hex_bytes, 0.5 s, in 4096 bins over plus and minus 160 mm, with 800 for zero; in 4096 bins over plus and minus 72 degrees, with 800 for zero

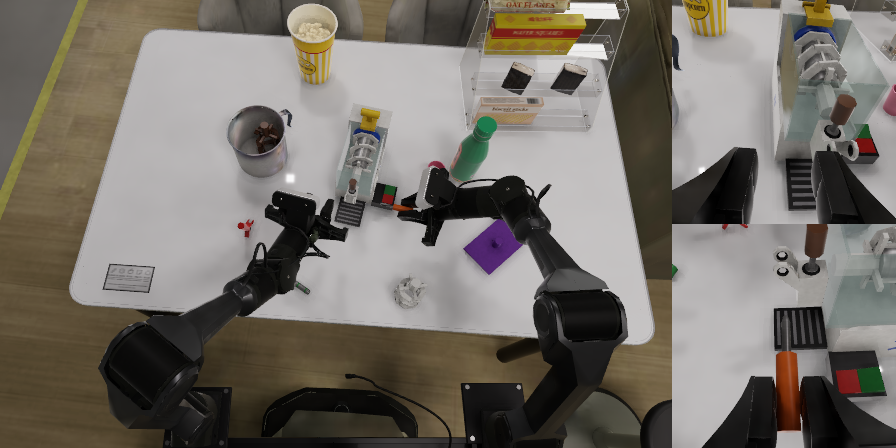R 153 850 382, -74 65 20, 26 0 96, 11. L -27 825 384, 33 44 83, 94 -8 -33, 28. Camera 978, 1 92 38, 100 -1 0

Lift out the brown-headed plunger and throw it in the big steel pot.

800800800800800800FFF73C9FB8EE86F8D8828AF3
